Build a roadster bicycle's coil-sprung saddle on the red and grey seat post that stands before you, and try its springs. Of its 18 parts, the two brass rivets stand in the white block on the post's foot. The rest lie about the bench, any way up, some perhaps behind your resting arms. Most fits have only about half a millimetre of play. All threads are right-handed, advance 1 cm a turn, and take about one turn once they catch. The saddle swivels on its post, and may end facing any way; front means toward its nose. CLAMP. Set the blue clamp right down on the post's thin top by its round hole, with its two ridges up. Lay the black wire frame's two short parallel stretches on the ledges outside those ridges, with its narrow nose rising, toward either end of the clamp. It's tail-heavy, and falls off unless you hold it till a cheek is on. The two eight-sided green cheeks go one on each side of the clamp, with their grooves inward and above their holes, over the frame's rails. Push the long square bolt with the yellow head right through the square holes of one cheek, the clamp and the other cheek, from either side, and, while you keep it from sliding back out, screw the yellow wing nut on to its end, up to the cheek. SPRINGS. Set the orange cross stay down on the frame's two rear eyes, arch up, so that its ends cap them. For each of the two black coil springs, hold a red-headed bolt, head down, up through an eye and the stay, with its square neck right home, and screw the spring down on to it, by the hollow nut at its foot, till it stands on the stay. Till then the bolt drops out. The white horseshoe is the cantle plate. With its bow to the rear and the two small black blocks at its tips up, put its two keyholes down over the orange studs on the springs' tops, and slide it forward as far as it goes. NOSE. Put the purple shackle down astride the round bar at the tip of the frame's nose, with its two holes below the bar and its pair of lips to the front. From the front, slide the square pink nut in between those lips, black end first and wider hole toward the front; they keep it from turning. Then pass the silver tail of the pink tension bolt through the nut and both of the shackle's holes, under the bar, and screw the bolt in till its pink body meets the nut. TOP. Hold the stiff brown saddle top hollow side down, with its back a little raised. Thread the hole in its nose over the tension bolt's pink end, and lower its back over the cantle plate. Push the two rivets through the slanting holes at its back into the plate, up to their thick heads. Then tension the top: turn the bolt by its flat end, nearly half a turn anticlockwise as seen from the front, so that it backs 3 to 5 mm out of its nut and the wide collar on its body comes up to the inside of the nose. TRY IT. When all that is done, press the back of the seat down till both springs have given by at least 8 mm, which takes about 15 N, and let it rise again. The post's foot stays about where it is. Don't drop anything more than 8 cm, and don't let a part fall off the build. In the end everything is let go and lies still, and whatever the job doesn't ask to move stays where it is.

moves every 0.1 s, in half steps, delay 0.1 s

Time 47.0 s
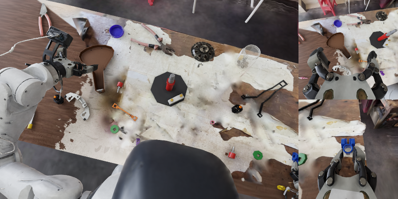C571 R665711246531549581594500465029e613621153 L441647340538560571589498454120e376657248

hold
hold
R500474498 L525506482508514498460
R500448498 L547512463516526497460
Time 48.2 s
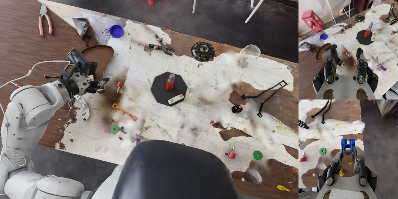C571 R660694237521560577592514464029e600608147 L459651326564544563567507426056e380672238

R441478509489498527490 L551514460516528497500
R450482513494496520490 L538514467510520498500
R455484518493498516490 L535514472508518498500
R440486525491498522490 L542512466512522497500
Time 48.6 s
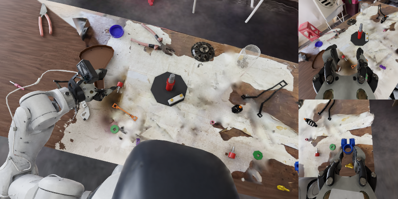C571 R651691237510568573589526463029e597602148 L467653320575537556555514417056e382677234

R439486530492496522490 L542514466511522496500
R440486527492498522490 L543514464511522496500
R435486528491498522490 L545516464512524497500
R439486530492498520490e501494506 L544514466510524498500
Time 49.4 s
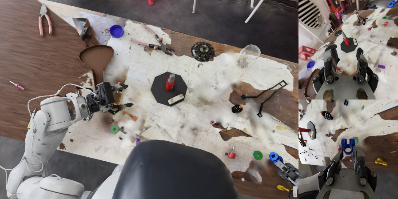C571 R624687247483577562576550458029e597597153 L485658305592525531524530407056e388684232

R435488528491498524490 L544510466514524497500
R438488528492498522490 L542510468511522496500e503500512
R438486528492496522490 L542510468511522496500e497494515
R435486530491498524490 L545516464512526499500
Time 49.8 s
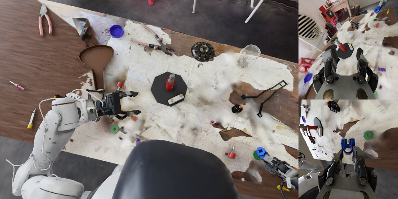C571 R613685252471577557567559455029e600596156 L493660299596520520512537408056e390686233

R439488530492498522490 L542512466512524497500
R436488528492496522490e525518511 L537512472511522496500e510504518
R433488529491496524490e529522512 L535518472511524496500e507500521
R436486528494498522490 L531524475512522499500
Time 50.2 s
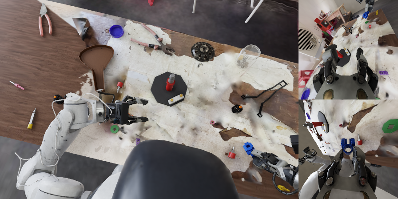C571 R600683257457575551556566450029e604598159 L500663292598517505497546411056e392687236

R438486528494498522490 L519532486512522497500
R435486528491498524490 L509546492512526497500e468458533
R438488526492498522490 L502556500510522500500e476464532
R440488527492498522490 L500532502504510501500
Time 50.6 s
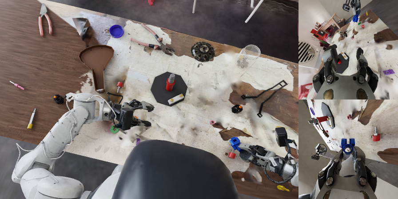C571 R586681262443569545543572446029e611603164 L504672289598515488482556419056e390683242

R435486528491498524490 L500510502
R440486527492498522490 Le478468513
R440486527494498522490 Le471458517
R437486530493498524490
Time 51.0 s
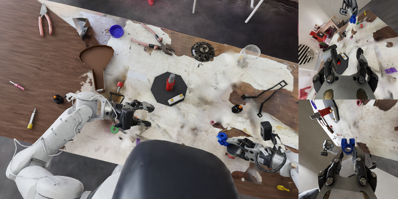C571 R573679267432561540531574440029e618610169 L504673290598516488481556419056e387679244

R440488527493498524490e537560529
R441486529493500524490e535568529 Le479462515
R435484530493500524490 Le471450518
R440484527495498524490 L498504498
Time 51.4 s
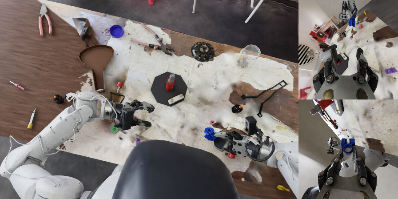C571 R562677271423552536520574436029e624621175 L504673289598516488481556419056e385675246

R440484527493498524490
R437484532491500524490 Le481460514
R439484530493500524490 Le479454517
R438484528493500526490
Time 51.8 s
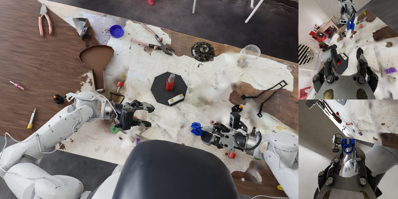C571 R549675276415541531509571430029e628640182 L504673289598516487481555419056e382671247

R435484528494500528490
R440484525493500526490
R440490525493500524490 Le488468513
R438492526493500524490 Le488468513
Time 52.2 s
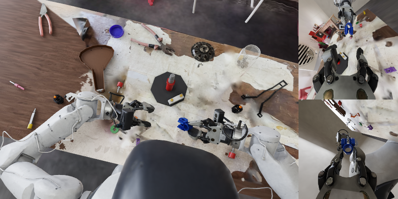C571 R537673281408527529496567426029e626659190 L504673289598516487481555419056e381668248

R441494521492498522490e482544541
R466496513495500513490e495512526
R474498512496500509490
R472498512496500511490
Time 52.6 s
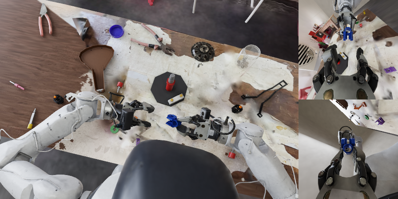C571 R527673284405517527489562422029e623669197 L504673289598516487480556419056e380665249

R472498510496500511490 Le494480510
R478498511498502509490 Le494478510
R484498510498502509490e497502513
R487500507497500507490e501498512
